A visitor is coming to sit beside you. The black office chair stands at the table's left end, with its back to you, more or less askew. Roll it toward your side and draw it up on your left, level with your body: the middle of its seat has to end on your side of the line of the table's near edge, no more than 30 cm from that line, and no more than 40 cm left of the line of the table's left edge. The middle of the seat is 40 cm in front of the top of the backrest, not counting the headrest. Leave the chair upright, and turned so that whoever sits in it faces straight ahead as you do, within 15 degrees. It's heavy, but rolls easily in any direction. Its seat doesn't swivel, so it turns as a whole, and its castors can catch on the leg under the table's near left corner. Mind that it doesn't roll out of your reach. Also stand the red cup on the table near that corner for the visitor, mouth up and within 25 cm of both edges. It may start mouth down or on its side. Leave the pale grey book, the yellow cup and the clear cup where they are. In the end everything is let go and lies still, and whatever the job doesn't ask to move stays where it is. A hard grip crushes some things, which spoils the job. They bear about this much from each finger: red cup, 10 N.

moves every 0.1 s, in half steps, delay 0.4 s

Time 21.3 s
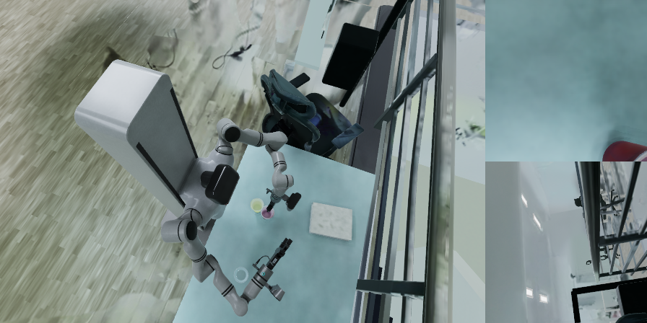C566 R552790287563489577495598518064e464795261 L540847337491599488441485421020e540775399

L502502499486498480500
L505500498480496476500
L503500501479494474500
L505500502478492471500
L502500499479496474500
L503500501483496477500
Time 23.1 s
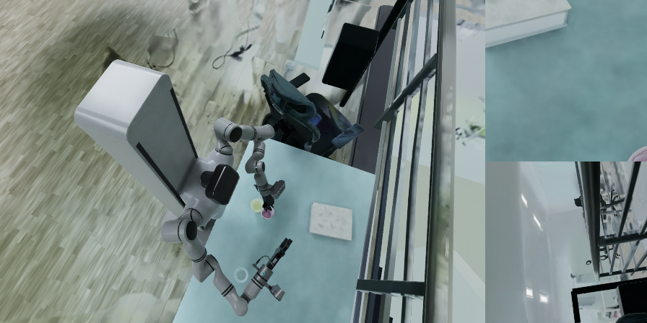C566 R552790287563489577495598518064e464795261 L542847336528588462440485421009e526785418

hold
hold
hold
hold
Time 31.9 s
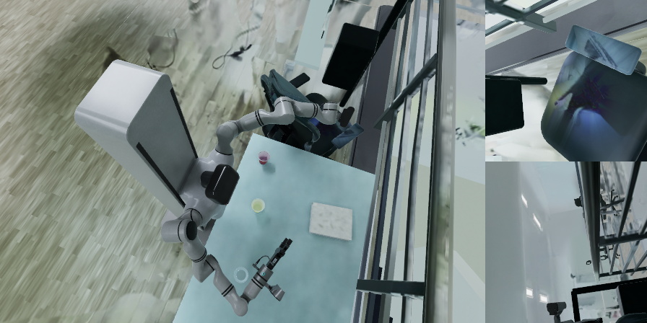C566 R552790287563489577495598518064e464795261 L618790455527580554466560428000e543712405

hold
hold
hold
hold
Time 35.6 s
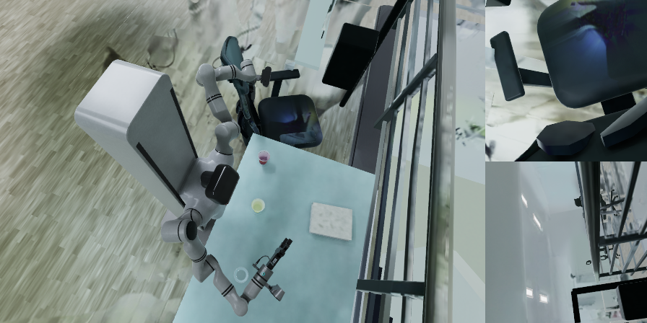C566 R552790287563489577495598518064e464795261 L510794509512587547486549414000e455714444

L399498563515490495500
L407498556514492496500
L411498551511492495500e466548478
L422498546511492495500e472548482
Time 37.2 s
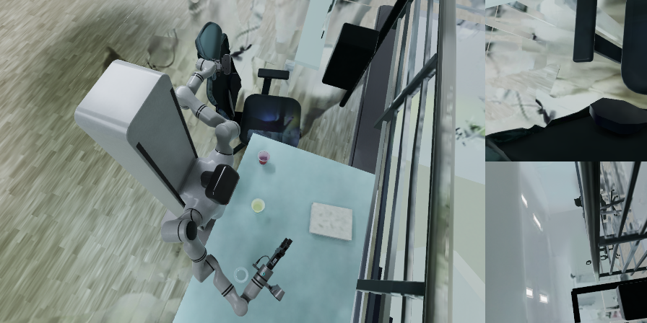C566 R552790287563489577495598518064e464795261 L469792538516572568501568427000e436734433

L496500500
L496500500
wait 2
L483492501508492503500
L467484504514486507500
L445478510521482512500
L425474514524476515500
L412476520523476516500
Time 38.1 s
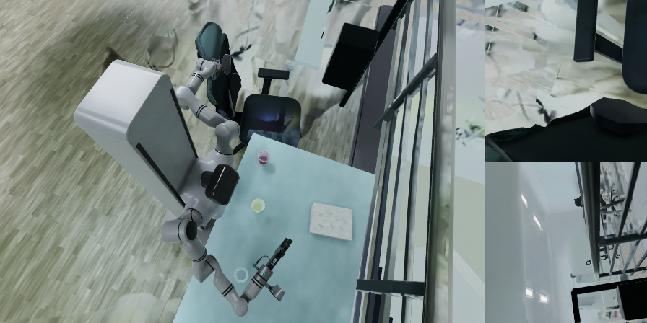C566 R552790287563489577495598518064e464795261 L468791538515570570503570429000e435734432

L407476527520476515500
L409476537518478510500
L415484541513482505500
L433496537510486502500
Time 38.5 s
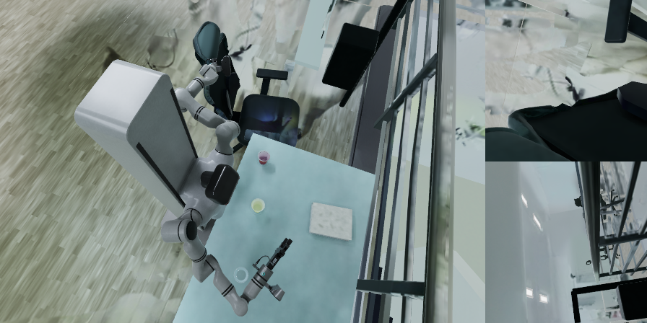C566 R552790287563489577495598518064e464795261 L459787540501560580508580440000e433735429

L447498533507490501500
L464502527506492499500
L474502525505494498500
L486504517
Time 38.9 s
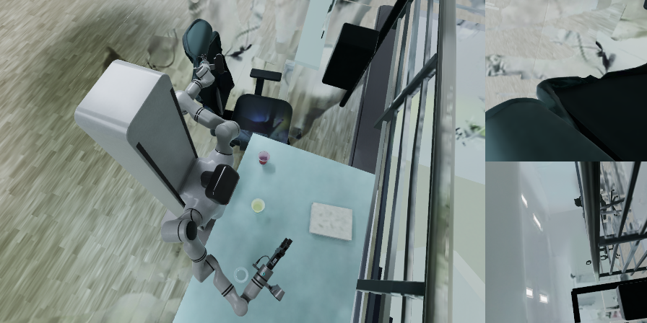C566 R552790287563489577495598518064e464795261 L441783548486550585510587451000e432739429

L490504511501498497500
L496504506
L501504502
L503504501
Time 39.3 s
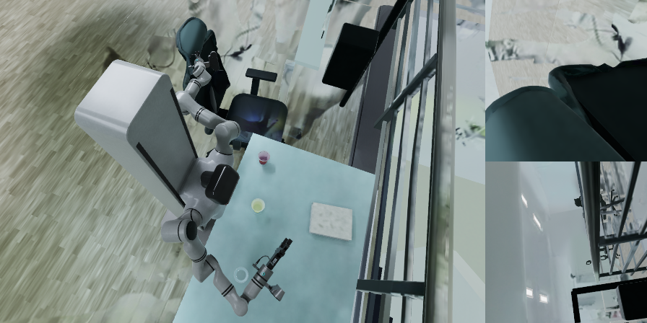C566 R552790287563489577495598518064e464795261 L434783553482547587512588455000e434741431

L503504501
L503504501
L504504500
L504502498
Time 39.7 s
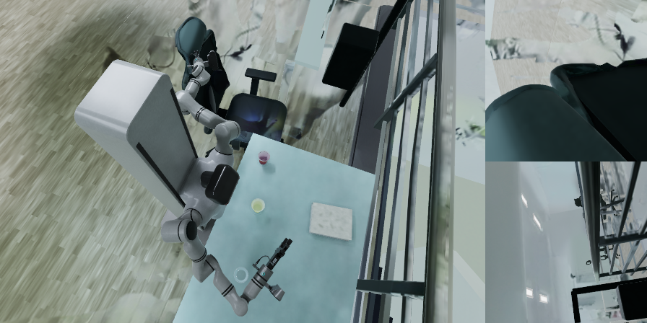C566 R552790287563489577495598518064e464795261 L433783554482546587513589455000e434742432

L502502499
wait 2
L518494485500500500540
L531488473500500500540
L549476462501502502540
L555472453501500502535
L559470451501502502522
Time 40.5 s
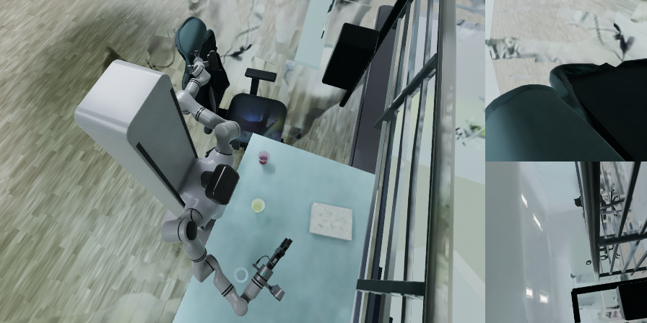C566 R552790287563489577495598518064e464795261 L434784553481547586514588455010e434741431

L554472454501500502511
L539478465
L531482477
L515488489
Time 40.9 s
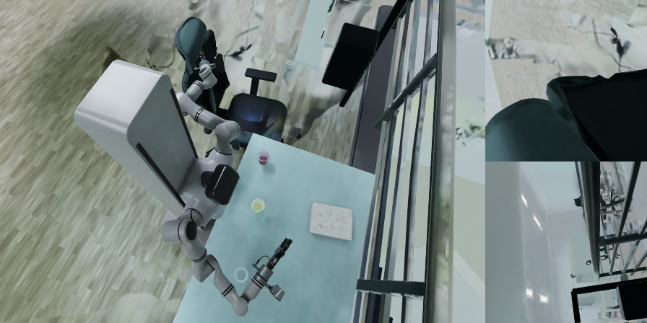C566 R552790287563489577495598518064e464795261 L446779543482547586513588454062e432740429

L508492499
L503494503
L505494502
L505496502
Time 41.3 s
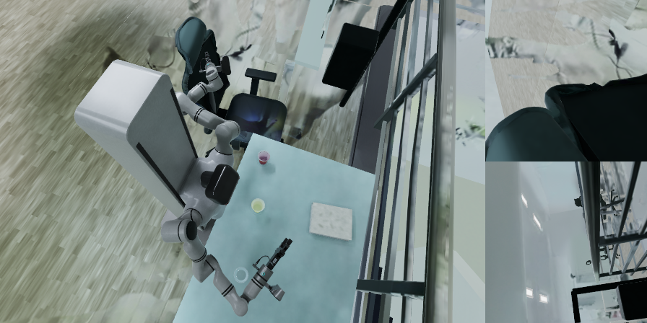C566 R552790287563489577495598518064e464795261 L451776538481547586513588454064e432739428

L503498501
hold
hold
hold
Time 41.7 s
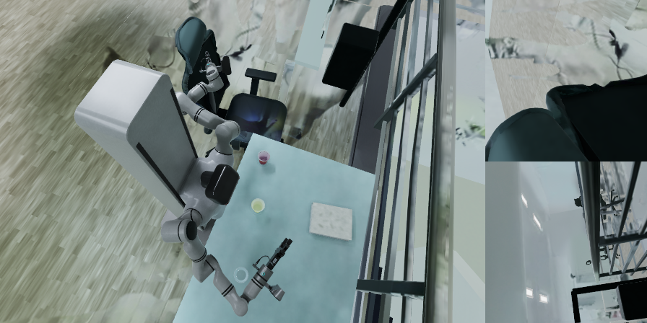C566 R552790287563489577495598518064e464795261 L451776538481547586513588455064e432738428

hold
hold
hold
hold
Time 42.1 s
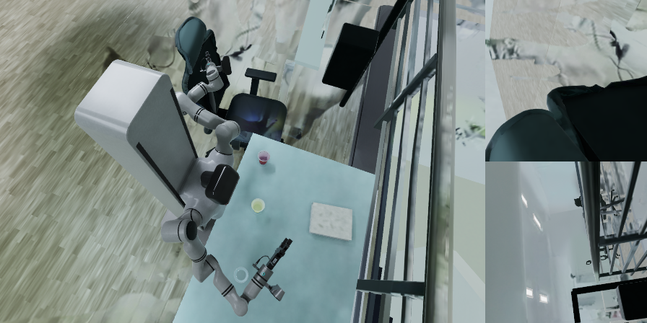C566 R552790287563489577495598518064e464795261 L451776538481547586513588455064e432738428

hold
hold
hold
hold
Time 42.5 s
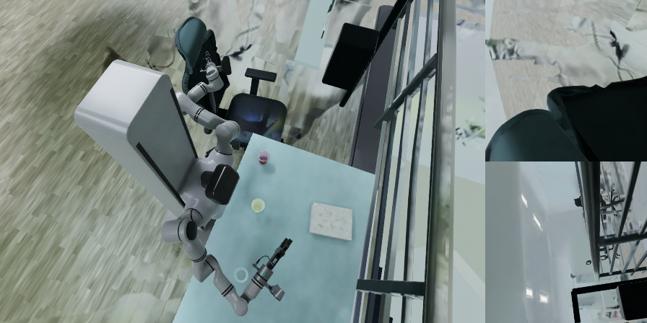C566 R552790287563489577495598518064e464795261 L451776538481547586513588455064e432738428

hold
hold
hold
hold
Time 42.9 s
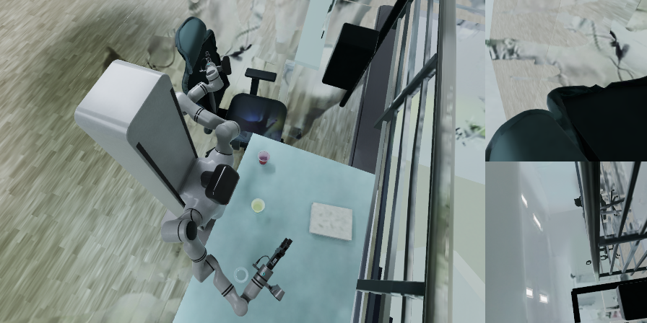C566 R552790287563489577495598518064e464795261 L451776538481547586513588455064e432738428

done
